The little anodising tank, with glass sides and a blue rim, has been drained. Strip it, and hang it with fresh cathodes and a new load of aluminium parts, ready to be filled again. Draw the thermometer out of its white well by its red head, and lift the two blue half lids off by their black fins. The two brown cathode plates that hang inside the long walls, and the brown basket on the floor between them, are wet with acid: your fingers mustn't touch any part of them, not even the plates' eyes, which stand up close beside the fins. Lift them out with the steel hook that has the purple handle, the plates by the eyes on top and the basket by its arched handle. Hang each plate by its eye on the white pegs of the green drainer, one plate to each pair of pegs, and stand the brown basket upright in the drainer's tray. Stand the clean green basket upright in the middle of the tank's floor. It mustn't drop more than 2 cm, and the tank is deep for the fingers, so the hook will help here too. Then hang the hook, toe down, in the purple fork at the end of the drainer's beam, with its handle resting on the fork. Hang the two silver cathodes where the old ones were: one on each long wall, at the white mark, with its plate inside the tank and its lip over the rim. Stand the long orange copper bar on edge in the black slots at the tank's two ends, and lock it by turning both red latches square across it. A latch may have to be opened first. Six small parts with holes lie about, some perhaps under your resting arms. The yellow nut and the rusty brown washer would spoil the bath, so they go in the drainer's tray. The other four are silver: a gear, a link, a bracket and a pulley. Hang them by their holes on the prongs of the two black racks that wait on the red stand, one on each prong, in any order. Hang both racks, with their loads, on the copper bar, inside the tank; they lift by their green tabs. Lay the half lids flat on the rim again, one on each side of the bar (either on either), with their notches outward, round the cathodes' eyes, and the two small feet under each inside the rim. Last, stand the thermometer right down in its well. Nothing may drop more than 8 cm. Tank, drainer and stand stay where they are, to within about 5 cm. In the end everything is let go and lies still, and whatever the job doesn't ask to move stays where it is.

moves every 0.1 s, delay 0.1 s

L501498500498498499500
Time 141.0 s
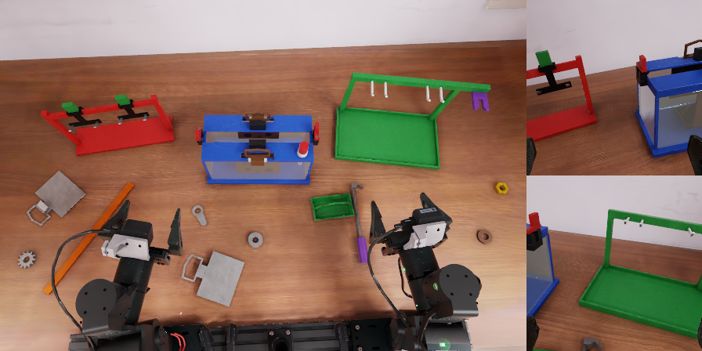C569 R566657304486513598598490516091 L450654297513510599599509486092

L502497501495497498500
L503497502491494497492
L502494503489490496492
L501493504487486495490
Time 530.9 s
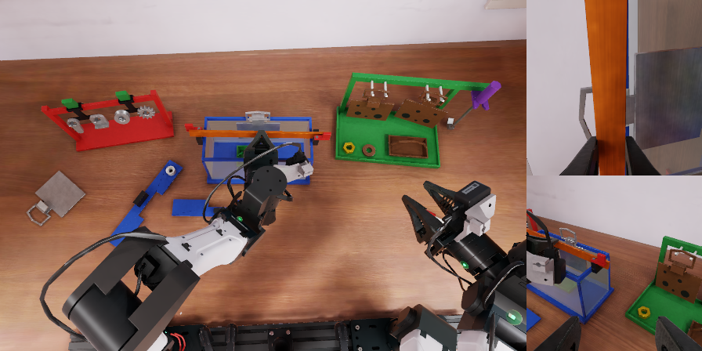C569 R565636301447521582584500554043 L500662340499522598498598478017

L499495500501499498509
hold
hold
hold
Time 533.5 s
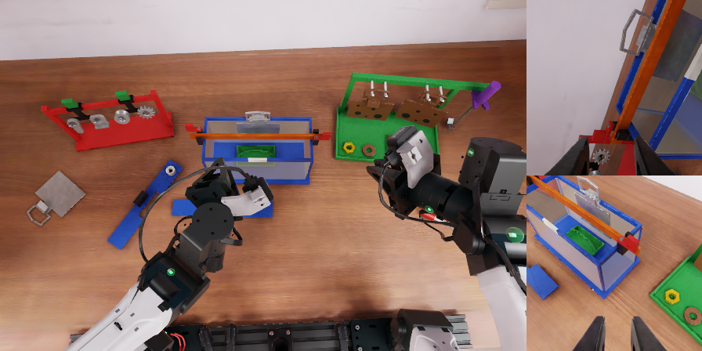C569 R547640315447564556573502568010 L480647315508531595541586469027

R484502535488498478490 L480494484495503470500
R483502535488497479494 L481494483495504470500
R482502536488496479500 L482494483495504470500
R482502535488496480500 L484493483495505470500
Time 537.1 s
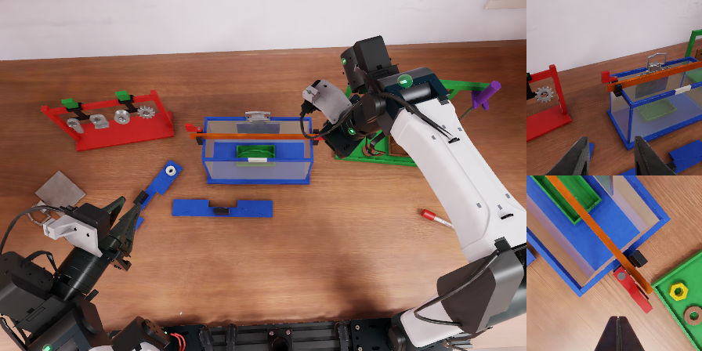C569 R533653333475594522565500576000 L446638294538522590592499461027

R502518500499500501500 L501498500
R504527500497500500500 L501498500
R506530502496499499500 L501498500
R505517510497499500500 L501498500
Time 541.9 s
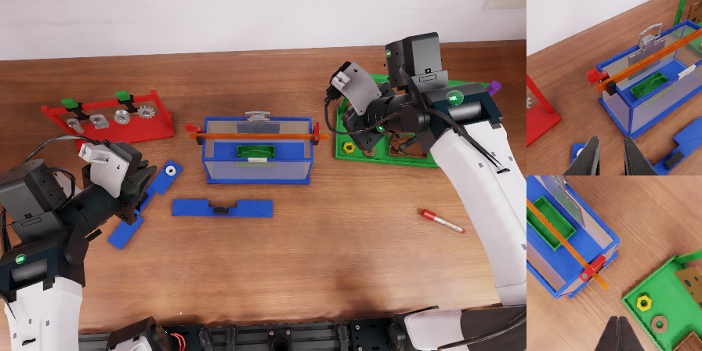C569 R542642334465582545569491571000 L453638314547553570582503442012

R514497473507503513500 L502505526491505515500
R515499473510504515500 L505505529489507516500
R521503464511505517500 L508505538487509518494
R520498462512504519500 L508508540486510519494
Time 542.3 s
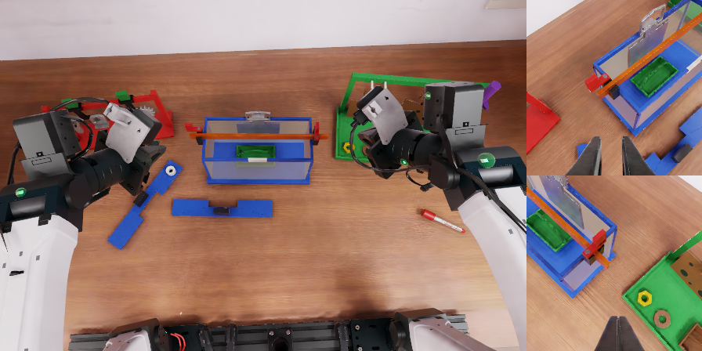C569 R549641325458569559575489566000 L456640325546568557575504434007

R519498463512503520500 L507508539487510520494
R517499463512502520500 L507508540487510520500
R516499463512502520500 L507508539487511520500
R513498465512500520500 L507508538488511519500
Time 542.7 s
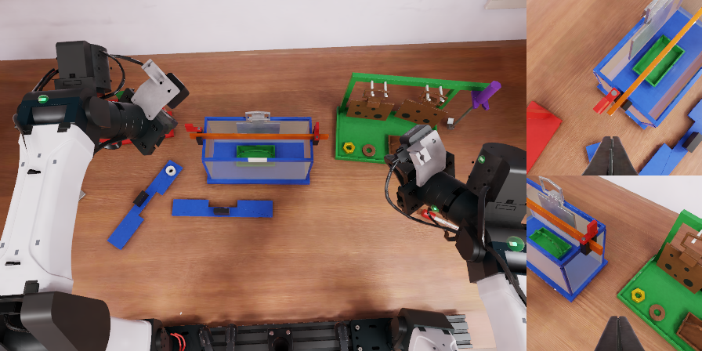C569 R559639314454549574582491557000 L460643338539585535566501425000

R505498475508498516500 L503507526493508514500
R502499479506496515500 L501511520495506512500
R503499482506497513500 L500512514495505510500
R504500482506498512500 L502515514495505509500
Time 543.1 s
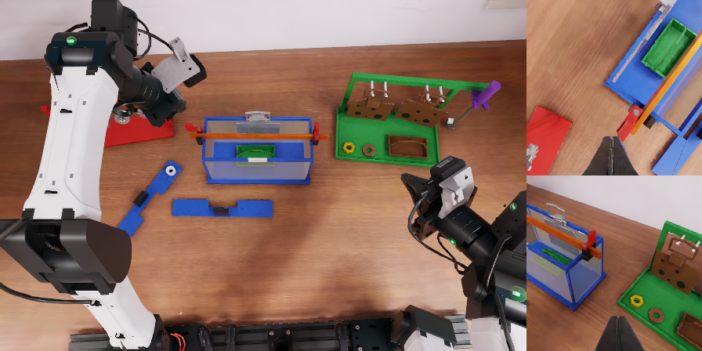C569 R563638306452534581585494553000 L462646346531592525560502420000

R501499485504497511500 L502516509495504507500
R500499488503497510500 L501512502498503506500
R501500490502497509500 L500506497500502504500
R501501490502497508500 L500504495501501503500
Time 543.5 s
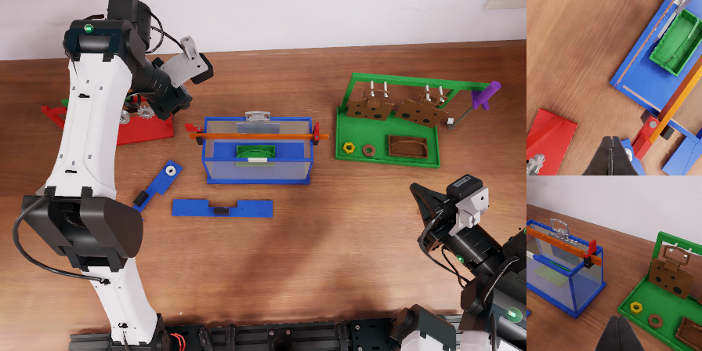C569 R565636302451524584585495552000 L462650350528593522557502418000

R500500494501497507500 L500506492
R498500497500497505500 L500504492499501502500
R498500499499497504500 L500500493499501501500
R499501500498498503500 L500499494
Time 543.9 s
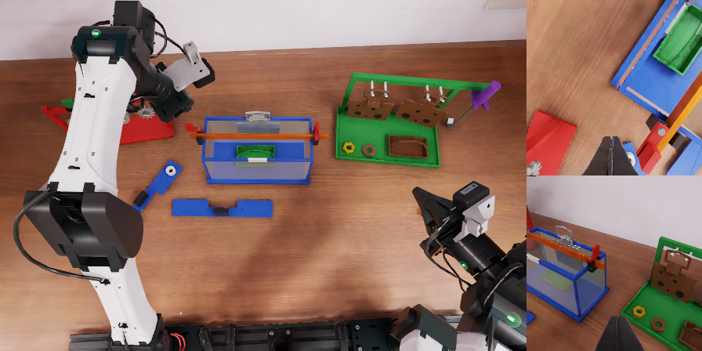C569 R565635301449521583585496553000 L462654349528594520557501418000

R500501500498499503500 L500499494
R500501500498499503500 L500499494
R500501500498499503500 L500498494
R500501500498499503500 L500498494
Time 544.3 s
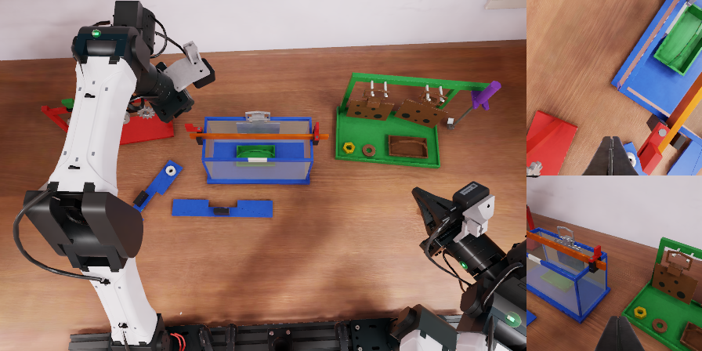C569 R565635301448521583584497553000 L462654350528594520557501418000

R500501500498499503500 L500498494
R500501500498499503500 L500498494
R500501500498499503500 L500498494
L500498494
L500498494
L500496495
L500495497
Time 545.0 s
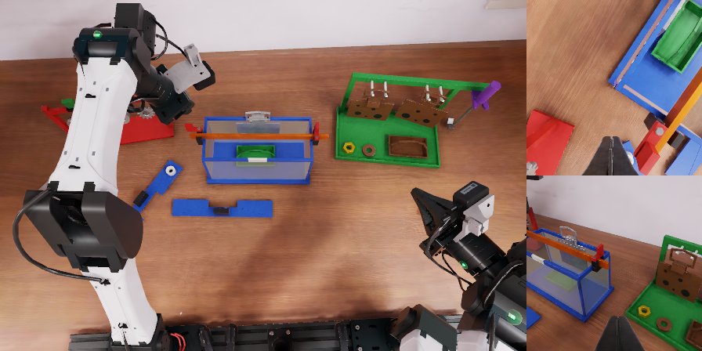C569 R565636301447521582584499554000 L462655349528594519557500418000

L500495498
R501498501 L500495498
L500496498
R501498501 L500495498
R500497500 L500496498
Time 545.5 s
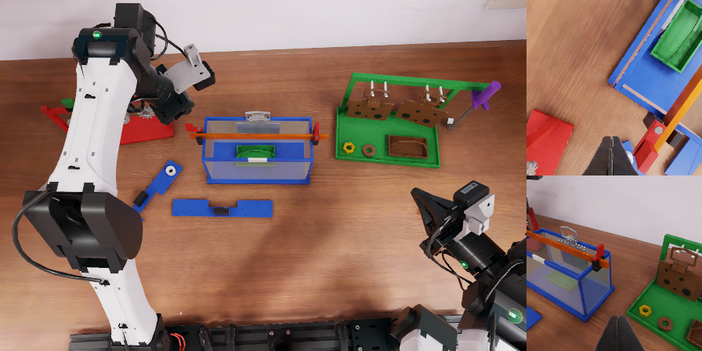C569 R565636301447522582584500554000 L462654349528594519557500418000

R500497500 L500496498
R500497500 L500495498
R500497500 L500495498
R500497500 L503505498501501500500
R500498500 L506516497
L503516491
L500511485
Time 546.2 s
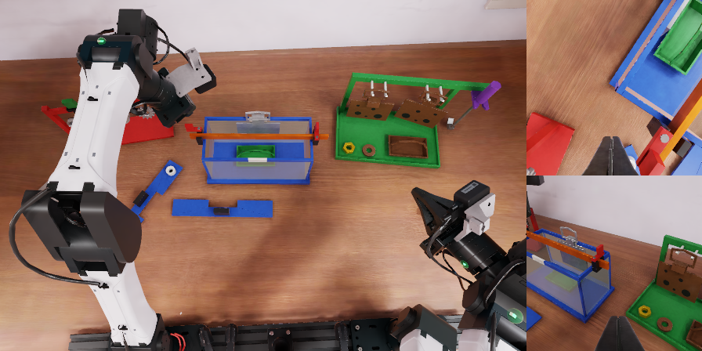C569 R565636301447521582584500554000 L463660348528594519556500417000

L497501482
L497495482
L501496480500499500500
L505498480
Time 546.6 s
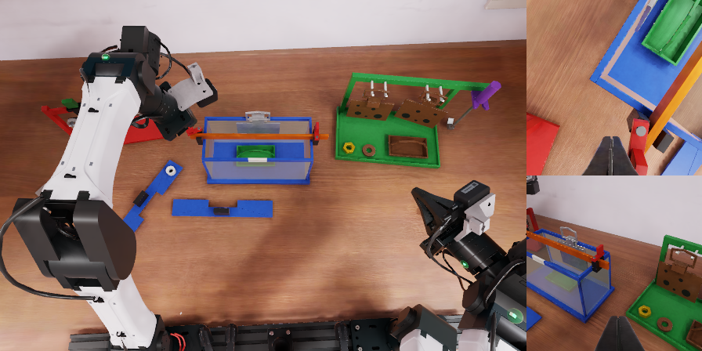C569 R565636301447521582584500554000 L463661342528594519556500417000

L506500483
L510500485499498501500
L511500488
L510499491
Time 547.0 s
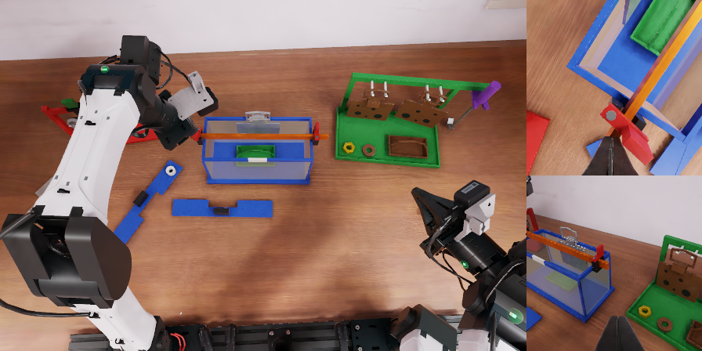C569 R565636301447521582584500554000 L464661338526595519556502417000

L505498494
L503498494499501498500
L497490498501501497500
L492482502503501497500
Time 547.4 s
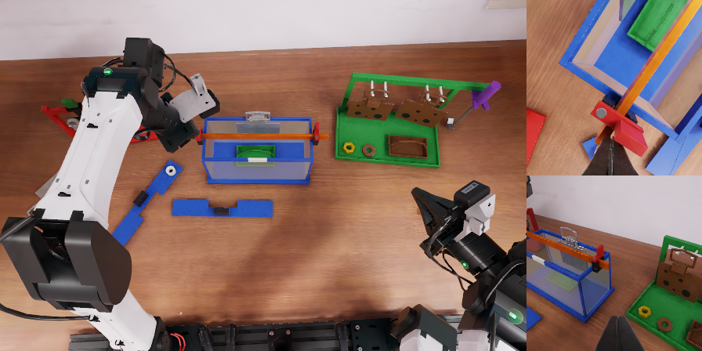C569 R565636301447521582584500554000 L464661337525595519557502418000

L495485501502501497500
L496488503503501497500
L499493502502500498500
L500495501
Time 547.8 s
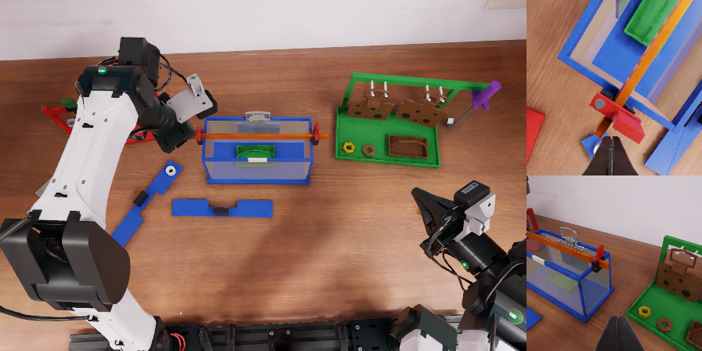C569 R565636301447521582584500554000 L463660337527595518555500417000

L499495501
L499495501
L499495501
L499495501
L499495501
L499495501
L499496501
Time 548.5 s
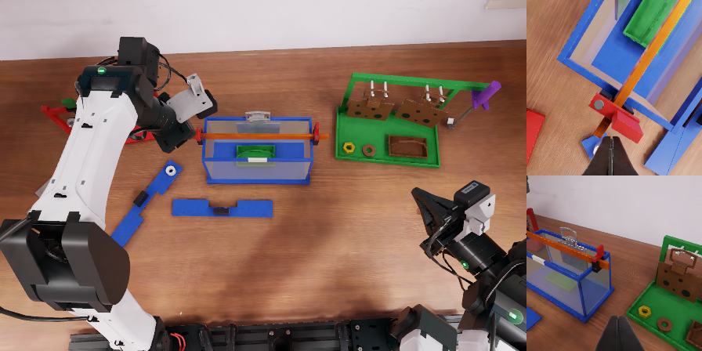C569 R565636301447521582584500554000 L463659337527594519555500417000

L499498501
hold
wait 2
L500494502499500500500
L501488504498500500500
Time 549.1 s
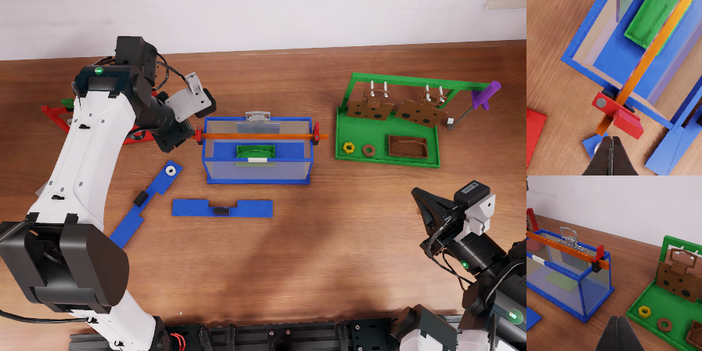C569 R565636301447521582584500554000 L463659336528594519556500417000

L496477506497496501514
L490475508497492501506
L483491509494486500500
L477506510492481500500
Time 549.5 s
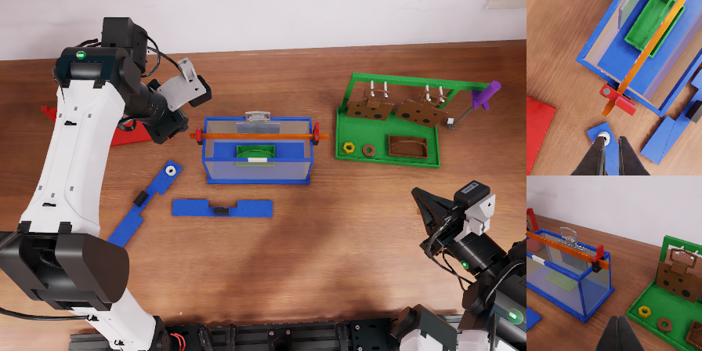C569 R565636301447521582584500554000 L461647337528594521560501420003

L474517509490476500507
L472520507489474499507
L471518506489473499509
L470519505489472499506
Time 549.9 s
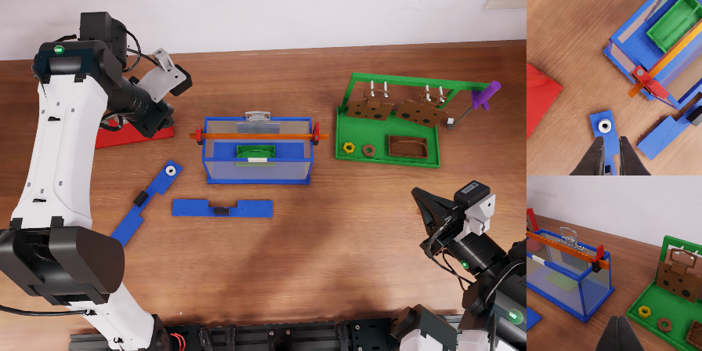C569 R565636301447521582584500554000 L452648339525594522577494436012

L471519505489472499507
L471518504489472499505
L470518504489472499507
L470518503489472499505
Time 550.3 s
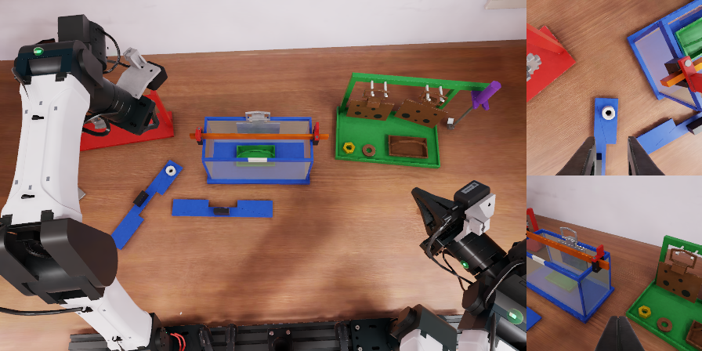C569 R565636301447521582584500554000 L444651339523595521591487460021

L470518502490472499507
L470518501490472499505
L470518500490472499506
L469520500489471499505
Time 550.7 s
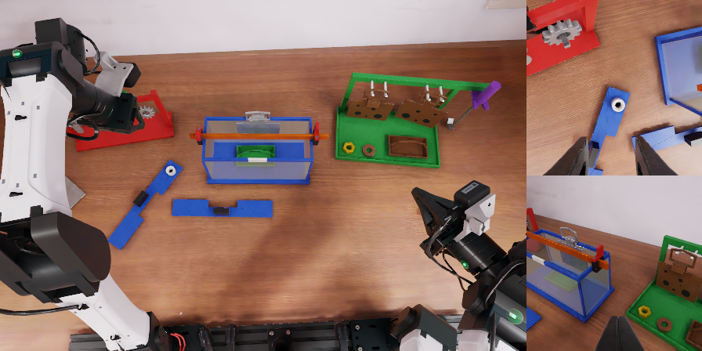C569 R565636301447521582584500554000 L435652339520596522598483487029

L469520499489471499507
L469520499490471499505
L469518498490472499507
L469518497490472499505
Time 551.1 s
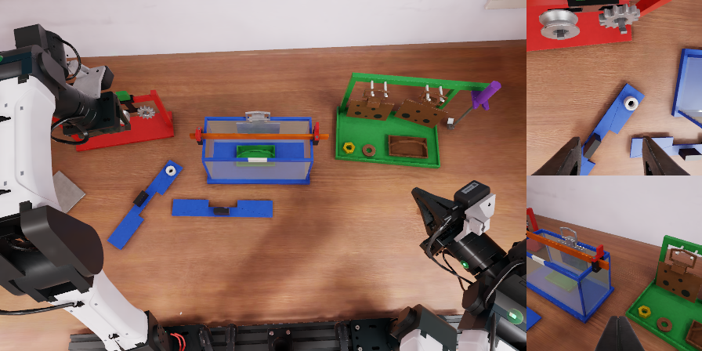C569 R565636301447521582584500554000 L426654338517596521597480516039

L469519496490472498507
L470519495490471498505
L470519494490471498507
L470519494490472499505
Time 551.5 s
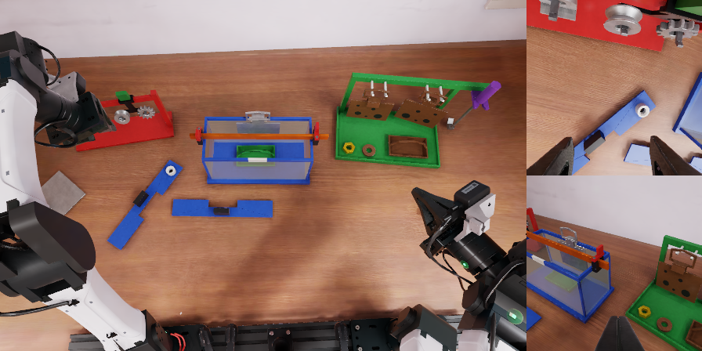C569 R565636301447521582584500554000 L417656336515597520587478543048

L470519493490472499507
L469519493490472499500
L469518492491471499506
L470519491490471498500
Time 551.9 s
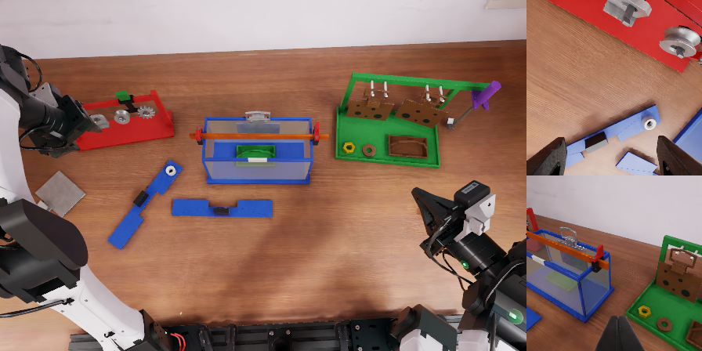C569 R565636301447521582584500554000 L409658333513597519571478567056

L470519490490471498507
L470520489490472498505
L471519488490472498507
L471518487491472499505
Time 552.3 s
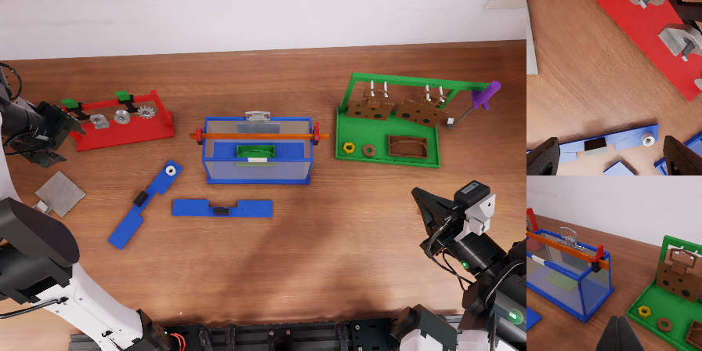C569 R565636301447521582584500554000 L400661330511598518549479585065

L471518487491471499507
L472520485490471498505
L472521485490471498505
L472522485490471498500
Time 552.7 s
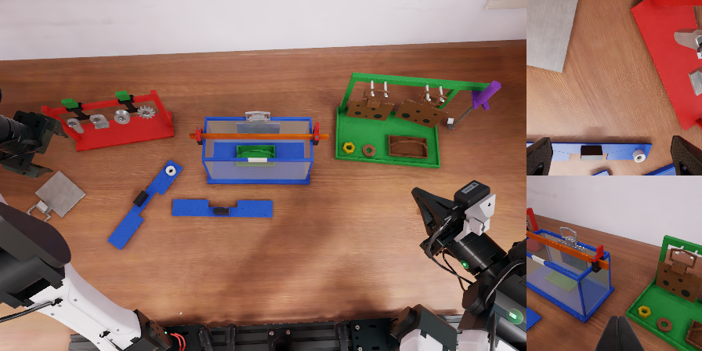C569 R565636301447521582584500554000 L392662326509598517523481596073

L472521484490472498500
L472520483490472498500
L472519482491471498500
L473519482491471498500
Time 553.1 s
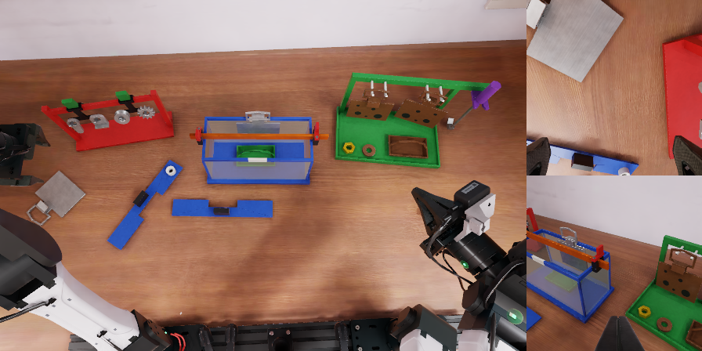C569 R565636301447521582584500554000 L384664321508599515495485599074

L474519481491471498500
L475521481490472498500
L475521480490472498500
L475520479490471498500
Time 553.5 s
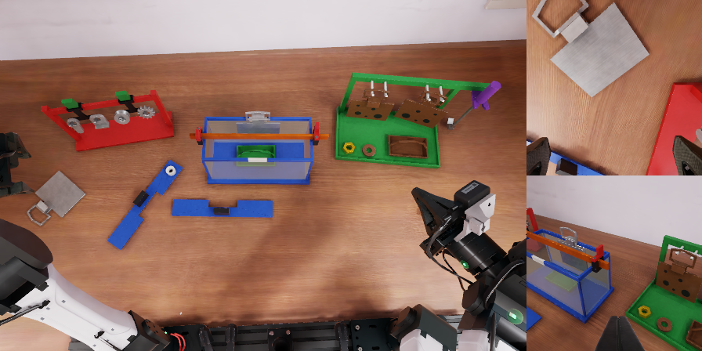C569 R565636301447521582584500554000 L377666316507599513467490594074

L475519478490471498500
L475519478491471498500
L478525477490472497500
L481531474489472496500
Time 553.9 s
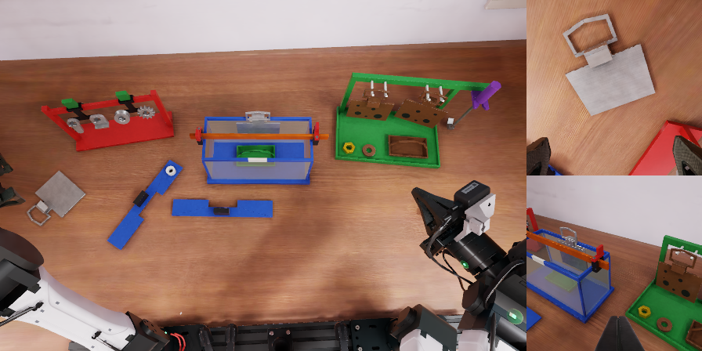C569 R565636301447521582584500554000 L370668309506599512442494581074

L485540475489474496500
L488546477489477496500
L494544481489482495500
L499541485490488496500
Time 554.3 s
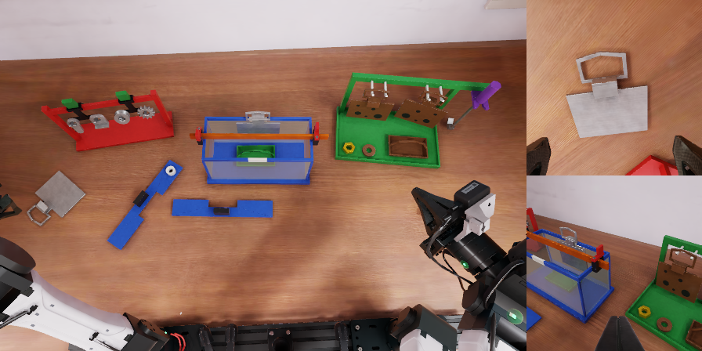C569 R565636301447521582584500554000 L365675304505599510424497565074

L501539489491493497500
L503537490491496497500
L502521494494498499500
L501507497497500500500
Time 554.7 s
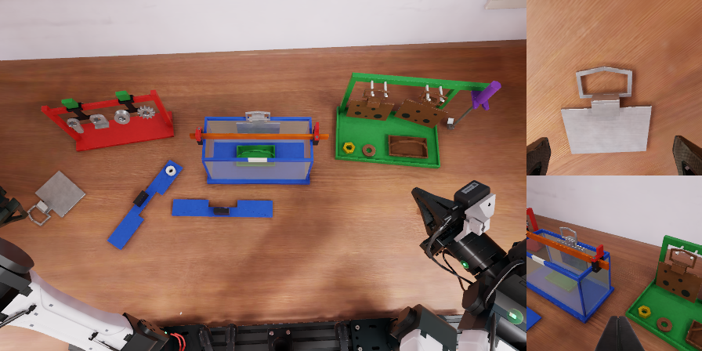C569 R565636301447521582584500554000 L365680304505599510421498561074

L501506497497501500500
L501506496496501500500
L501506496496500500500
L501506496496500500500
L501506496496500500500
L501506496497501500500
L501506496497501500500
L501506496497501500500
L501506496497500500500
L501506496496500500500
L501505497497500500500
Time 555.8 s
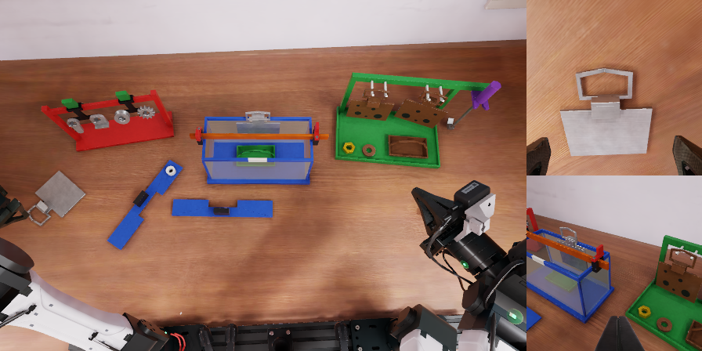C569 R565636301447521582584500554000 L365680304505599510421498561074

L501505497497500500500
L501505497497501500500
L501504497497501500500
L501505497497500500500
L501505497
L501505497497500500500
L501504497497500500500
L501505497497501500500
L501504498
L501504498
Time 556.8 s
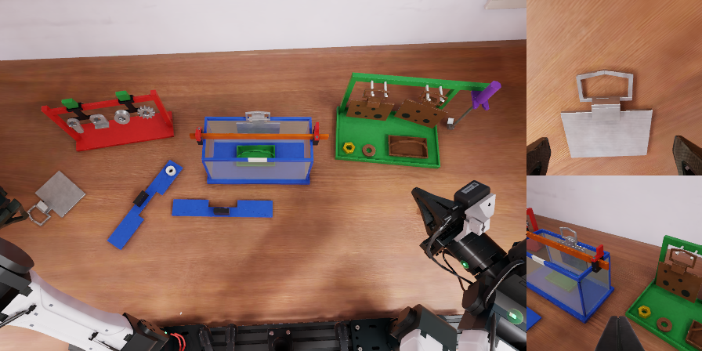C569 R565636301447521582584500554000 L365680304504599509421498561074

L502513499497500499500
L504521500497499499500
L505533498496499499500
L507540496495499498500
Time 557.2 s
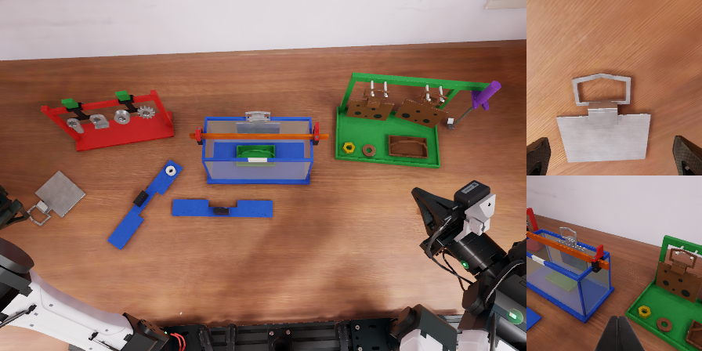C569 R565636301447521582584500554000 L364684304503599510421497561074

L506533496495499498500
L507532496494499497500
L507533497494500497500
L508536497494500497500
